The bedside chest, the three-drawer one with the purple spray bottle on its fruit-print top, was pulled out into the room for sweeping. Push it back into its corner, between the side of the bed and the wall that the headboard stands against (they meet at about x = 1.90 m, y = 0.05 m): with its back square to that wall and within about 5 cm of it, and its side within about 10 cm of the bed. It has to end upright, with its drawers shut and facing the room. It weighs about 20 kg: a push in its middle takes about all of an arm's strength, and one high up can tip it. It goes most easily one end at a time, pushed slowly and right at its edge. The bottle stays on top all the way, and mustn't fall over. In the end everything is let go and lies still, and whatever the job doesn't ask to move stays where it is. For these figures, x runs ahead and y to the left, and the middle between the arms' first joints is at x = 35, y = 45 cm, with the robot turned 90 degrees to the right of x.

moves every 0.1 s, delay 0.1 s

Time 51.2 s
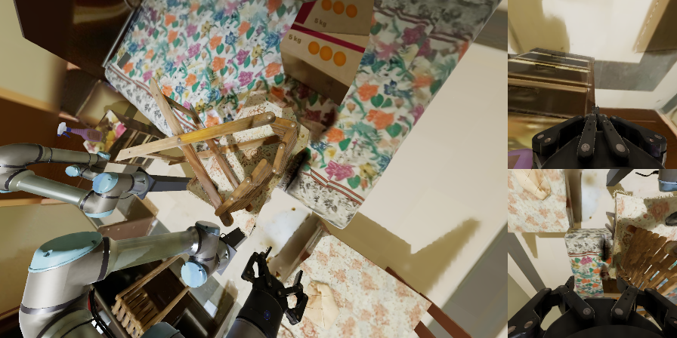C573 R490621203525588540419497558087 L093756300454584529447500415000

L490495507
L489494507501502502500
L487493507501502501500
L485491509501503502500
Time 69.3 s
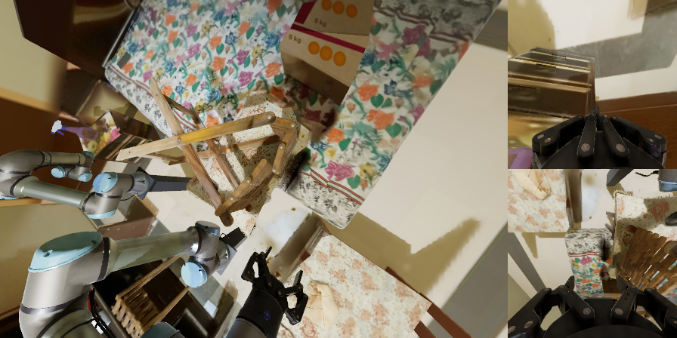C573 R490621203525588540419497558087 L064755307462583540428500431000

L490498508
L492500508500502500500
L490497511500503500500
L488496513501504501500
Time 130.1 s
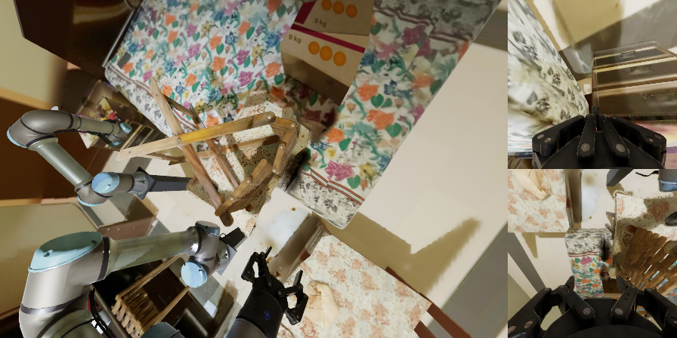C573 R490621203525588540419497558087 L129757394466576556414500449000

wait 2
L501501495
L502504489500499500500
L504506485
L504508484
L505510483
L505511484499499499500
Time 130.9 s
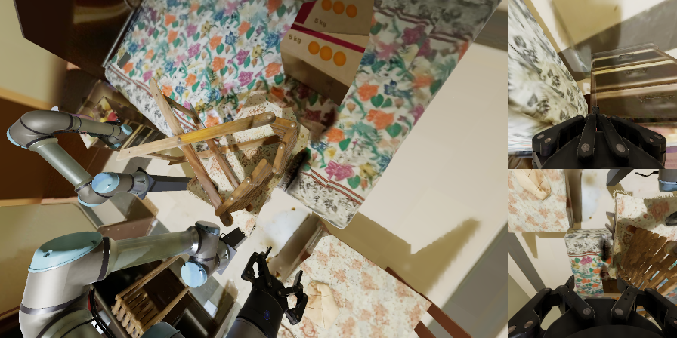C573 R490621203525588540419497558087 L130758389466575556415500448000

L501510484
L497509484499498499500
L494509483
L494510484499498499500
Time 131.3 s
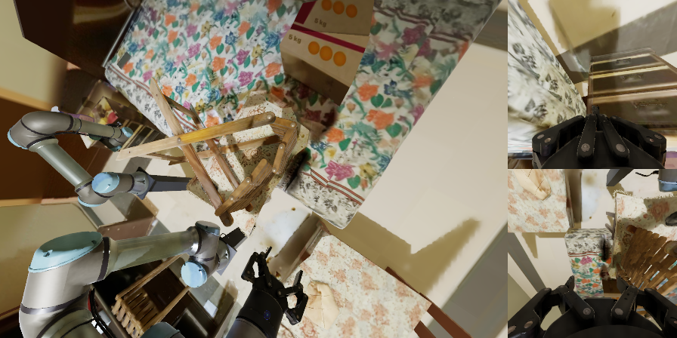C573 R490621203525588540419497558087 L130760384465576556415500447000

L494510484499498499500
L495510485
L494508486499498500500
L491508486499498500500
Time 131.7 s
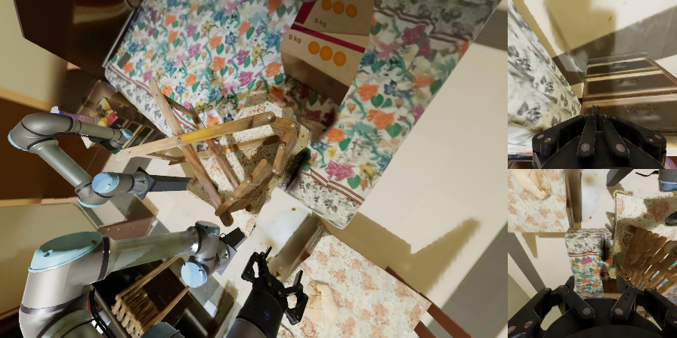C573 R490621203525588540419497558087 L127762379464576554417500445000

L490507486499497499500
L489507486
L490507487
L489507487499498499500
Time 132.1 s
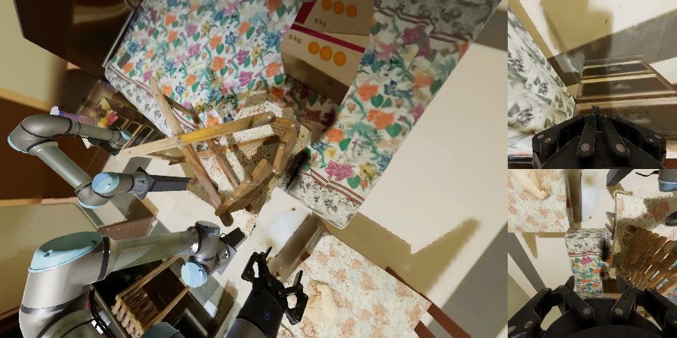C573 R490621203525588540419497558087 L123763375463576553418501443000

L492507489
L491505489
L490504489499498500500
L488504488
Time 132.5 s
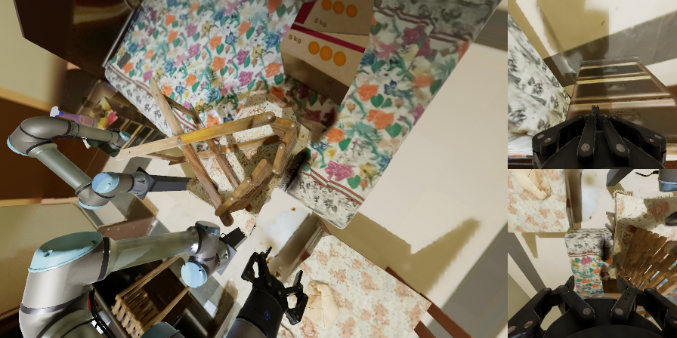C573 R490621203525588540419497558087 L119763371463577552419501441000

L488504489499498499500
L488504488499498499500
L488503489
L488502489499498500500
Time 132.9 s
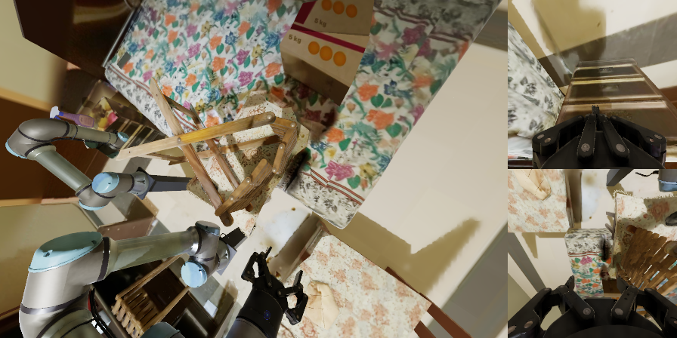C573 R490621203525588540419497558087 L115764368462578550421501439000

L487502489499498499500
L488502489
L487500490500498499500
L487499490
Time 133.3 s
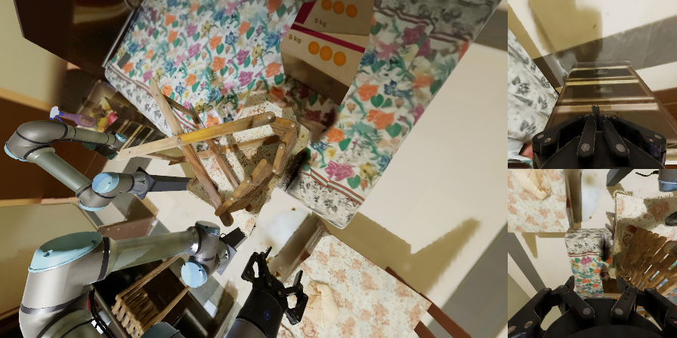C573 R490621203525588540419497558087 L110765364462578549422501437000

L487500490500497500500
L487500490
L487501491499498500500
L487501490499498499500
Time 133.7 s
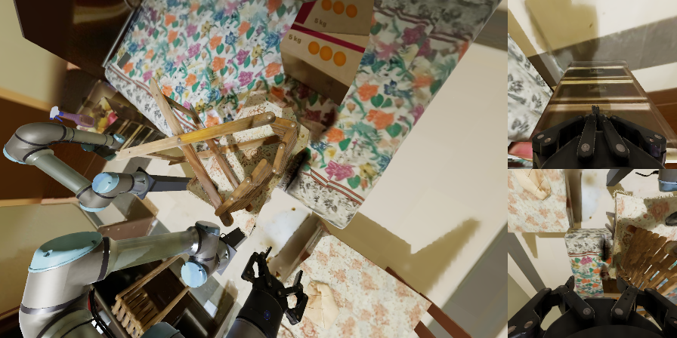C573 R490621203525588540419497558087 L105764360460578548424501435000

L488501490
L487500490500498499500
L487500490
L487500490499498500500
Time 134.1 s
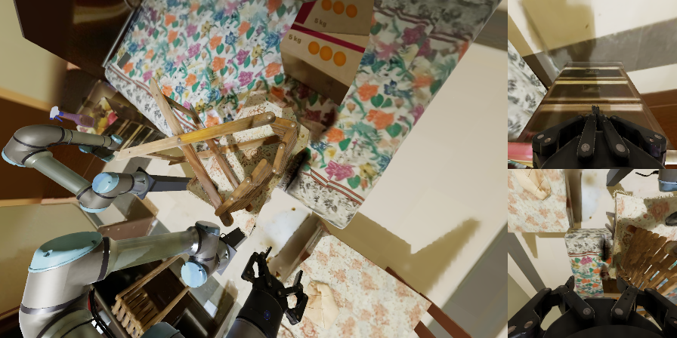C573 R490621203525588540419497558087 L100765357460579546425501434000

L487500489499498500500
L487500490
L487500490500498499500
L487500491500498499500
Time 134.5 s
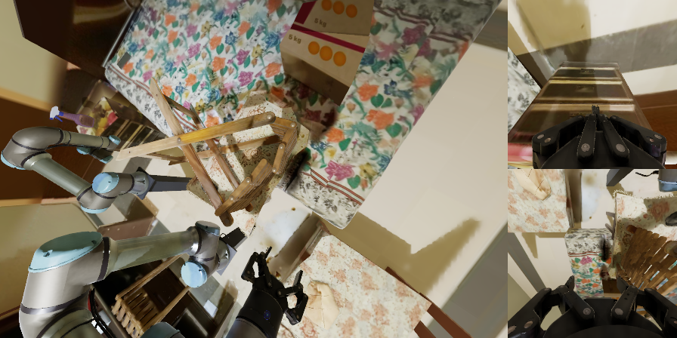C573 R490621203525588540419497558087 L096765353459580545427501432000

L487500490500497499500
L487499490
L487500490499498500500
L487500490
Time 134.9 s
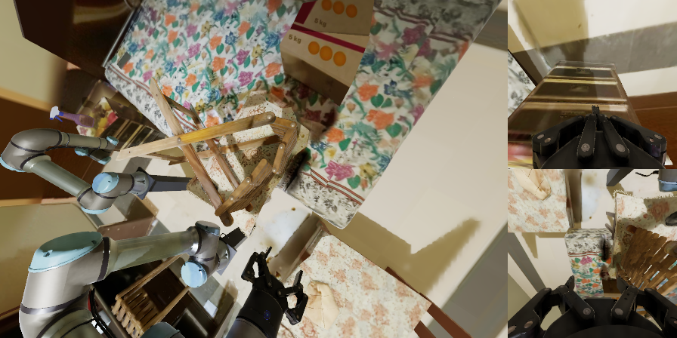C573 R490621203525588540419497558087 L091765349459580543429501430000

L487500490499498500500
L487500490500498500500
L487500490500497499500
L486500490
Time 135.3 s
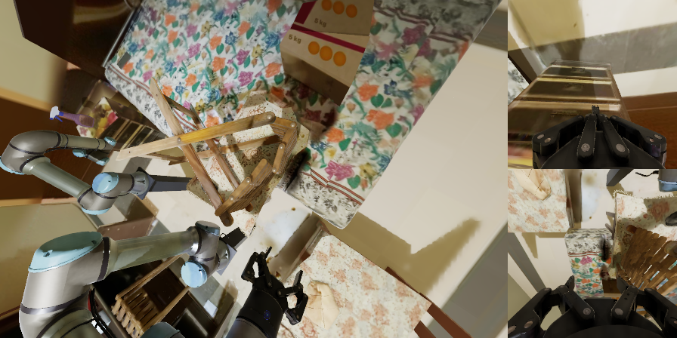C573 R490621203525588540419497558087 L086764346458580542430501428000

L487501490499498499500
L487500491
L488500490499498500500
L488500490
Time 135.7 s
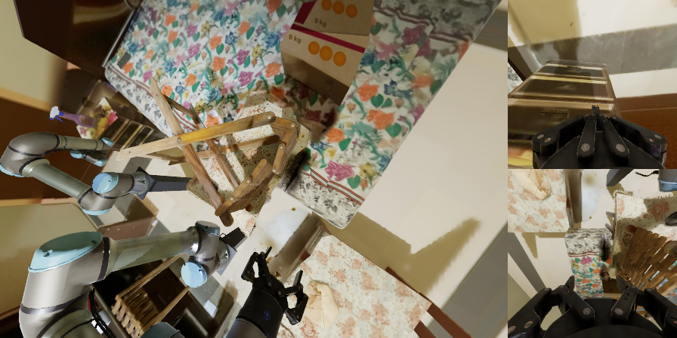C573 R490621203525588540419497558087 L081764342457581540432501427000

L488499492500498499500
L486498492500498499500
L486498492
L485496493499498500500
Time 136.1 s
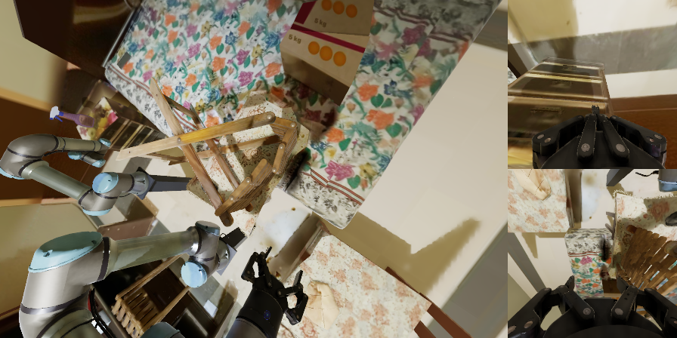C573 R490621203525588540419497558087 L077764339457581539434501425000

L486496493
L487496494499498500500
L488497493
L490496496500498499500
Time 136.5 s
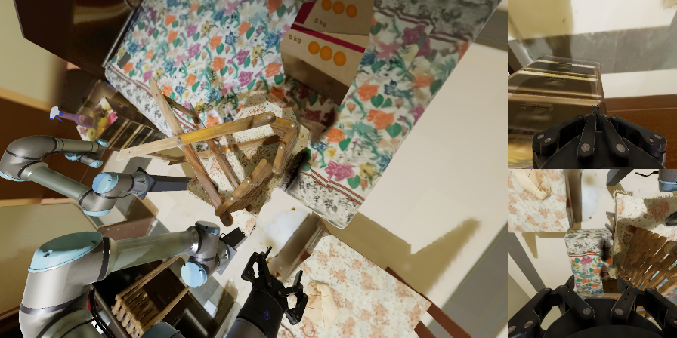C573 R490621203525588540419497558087 L072762337457582537435500424000

L490495497
L492495499
L492496499
L493496499
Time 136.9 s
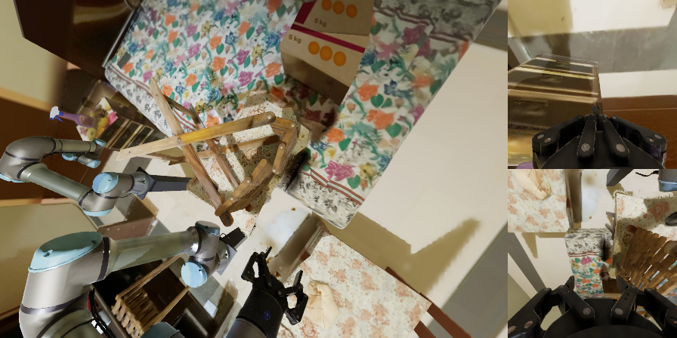C573 R490621203525588540419497558087 L068761336457582537436501423000

L493496499500499500500
L494496499
L495497499
L495497499
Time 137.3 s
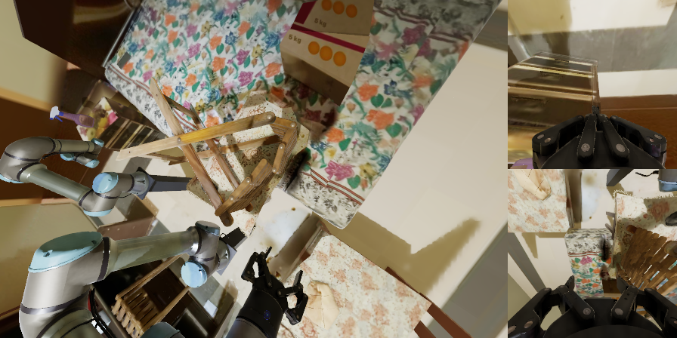C573 R490621203525588540419497558087 L066760335457582536437501422000

L496497499
L496497499
L496497500500499500500
L496498500
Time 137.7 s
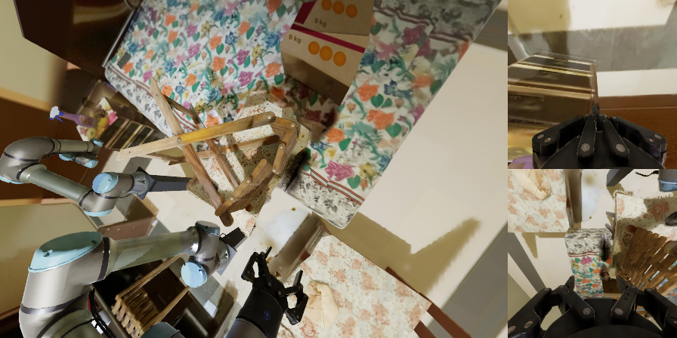C573 R490621203525588540419497558087 L065759335456582536437501422000

L497498500
L498498500
L497498499
L497498499
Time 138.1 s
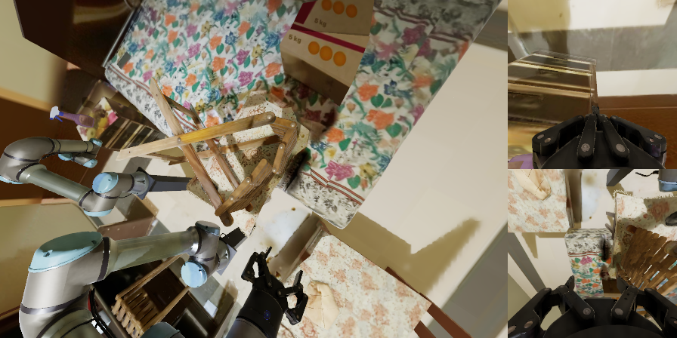C573 R490621203525588540419497558087 L064758335456582536438501422000

L497498499
L498499500
L497498500
L497498500
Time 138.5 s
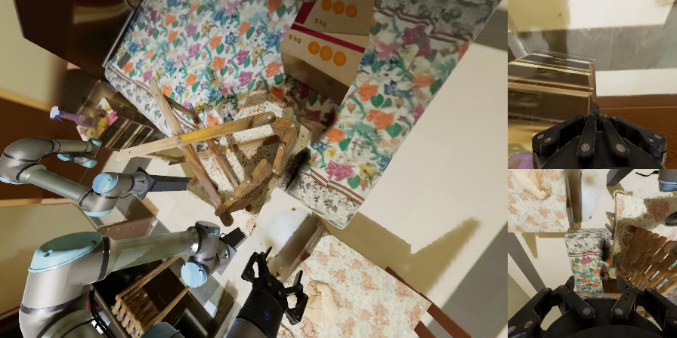C573 R490621203525588540419497558087 L063758335456582536438501422000

L497499499499499500500
L497498499
L498499500
L500499502
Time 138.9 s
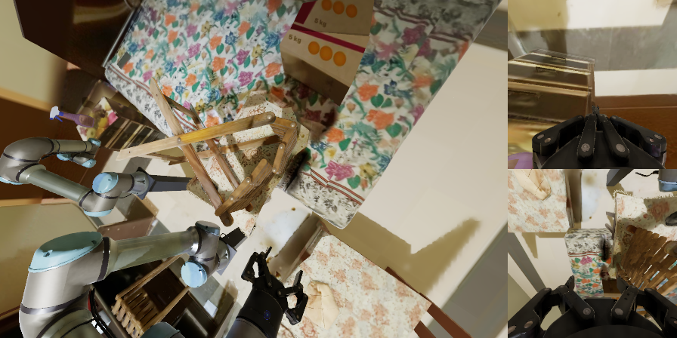C573 R490621203525588540419497558087 L062758334456583535438500421000

hold
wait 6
L494500501
L488500502
L488500501
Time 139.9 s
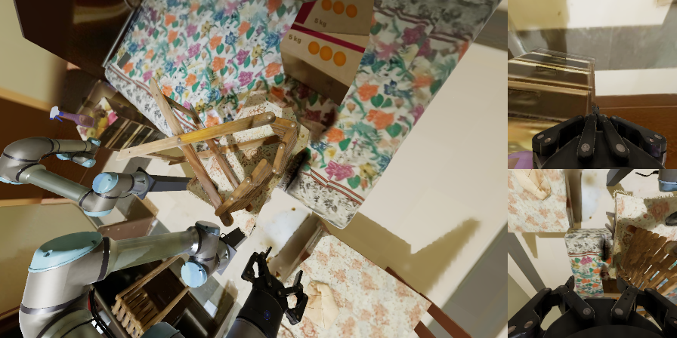C573 R490621203525588540419497558087 L061757335456582535438500421000

L494505501
L496505503
L495505505
L495505506
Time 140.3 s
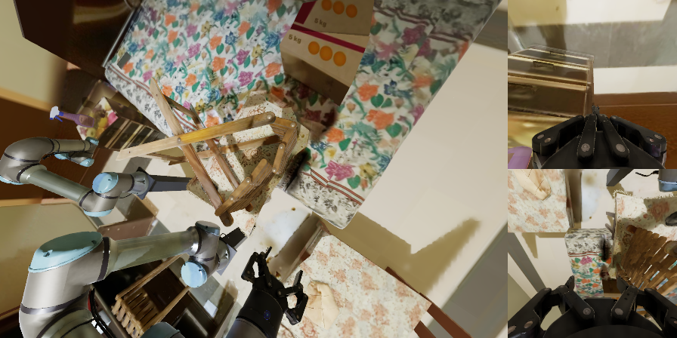C573 R490621203525588540419497558087 L057756336455582535438500421000

L492503507
L489500509
L500500500
L500500500
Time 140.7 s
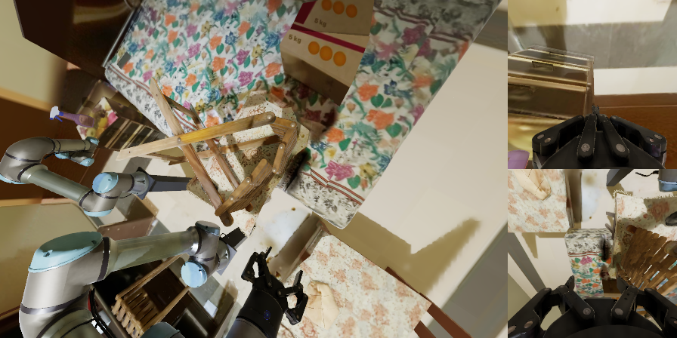C573 R490621203525588540419497558087 L056757337456583534439500421000

L513503493
L507501496
L502500498
hold
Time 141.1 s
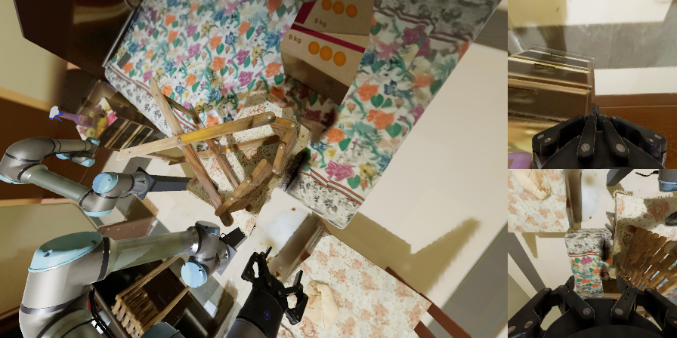C573 R490621203525588540419497558087 L058758336456583535439500421000

L495497503499501499500
L490495506
L489494507
L489496506500502500500
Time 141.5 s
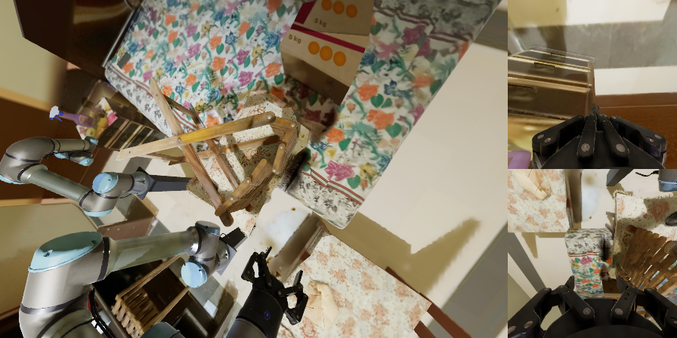C573 R490621203525588540419497558087 L056757338457583534438500422000

L490498506500503500500
L488496508501504501500
L487495509501503501500
L500500500500500500500
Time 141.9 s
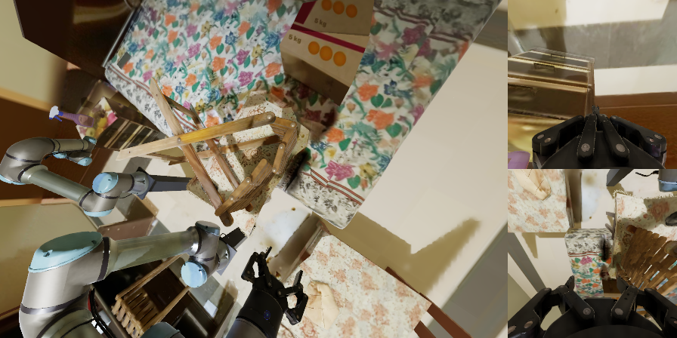C573 R490621203525588540419497558087 L054757338459584534436500423000

L500500500
L506497499
L504497500
L504500499
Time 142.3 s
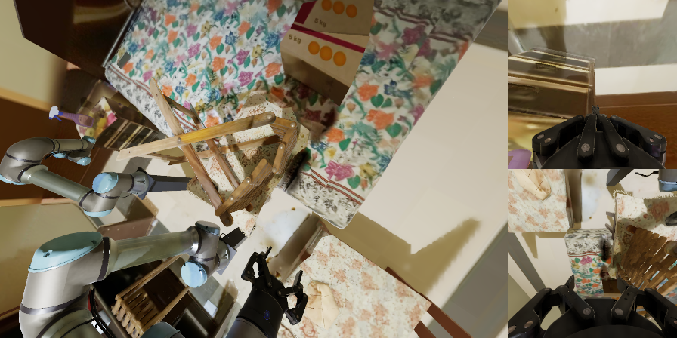C573 R490621203525588540419497558087 L054757338458584534437500423000

hold
hold
L494499502500502501500
L488499504501503502500
L486500505501503502500
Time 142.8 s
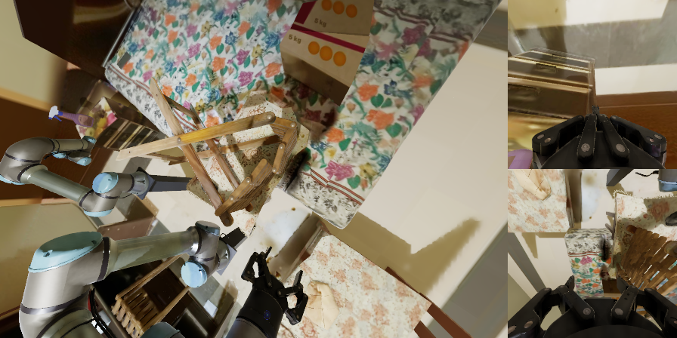C573 R490621203525588540419497558087 L054756338458584535436500423000

L488502505501502501500
L500500500500500500500
L500500500
L509501496
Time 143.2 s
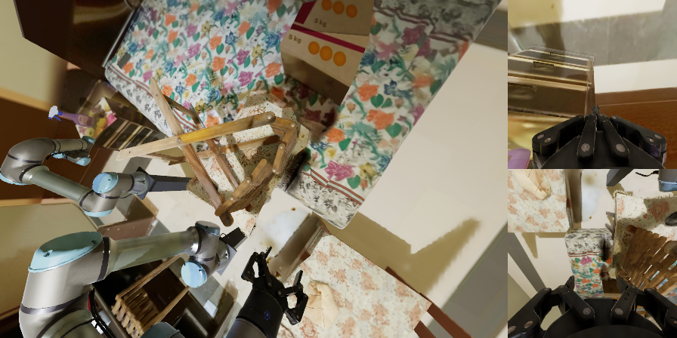C573 R490621203525588540419497558087 L052757339458584536434500425000

L504500498
L503501498
hold
L494500502
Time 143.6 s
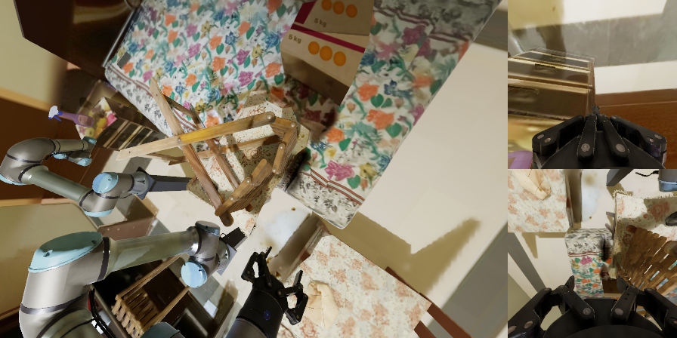C573 R490621203525588540419497558087 L053757338458583536435500424000

L489499504501501500500
L486500505
L489502504501502500500
L488499507500503500500
